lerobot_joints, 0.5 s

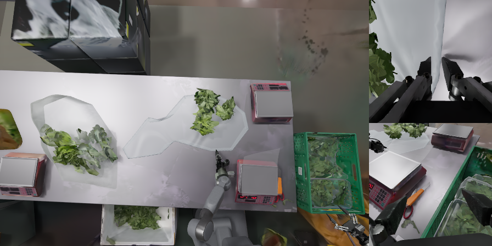R joints -151 36 141 90 56 -29 -77, 300 -575 306, 73 39 -56, 48 -88 3, 88. L joints 131 80 -71 -83 -65 34 -8, 712 64 19, 73 -3 -68, -68 2 -73, 18. Camera 780 316 1458, 13 -1 -99, -9 -100 0
{"right_j1.pos": -151.5, "right_j2.pos": 36.5, "right_j3.pos": 140.6, "right_j4.pos": 90.3, "right_j5.pos": 55.7, "right_j6.pos": -29.3, "right_j7.pos": -77.2, "right_grip.pos": 100, "left_j1.pos": 131.1, "left_j2.pos": 79.5, "left_j3.pos": -70.6, "left_j4.pos": -82.7, "left_j5.pos": -65.5, "left_j6.pos": 34.0, "left_j7.pos": -8.1, "left_grip.pos": 20}

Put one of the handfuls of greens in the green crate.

{"right_j1.pos": -151.5, "right_j2.pos": 36.5, "right_j3.pos": 140.6, "right_j4.pos": 90.3, "right_j5.pos": 55.7, "right_j6.pos": -29.3, "right_j7.pos": -77.2, "right_grip.pos": 100, "left_j1.pos": 125.5, "left_j2.pos": 77.9, "left_j3.pos": -68.4, "left_j4.pos": -91.1, "left_j5.pos": -69.0, "left_j6.pos": 33.7, "left_j7.pos": -11.5, "left_grip.pos": 27}
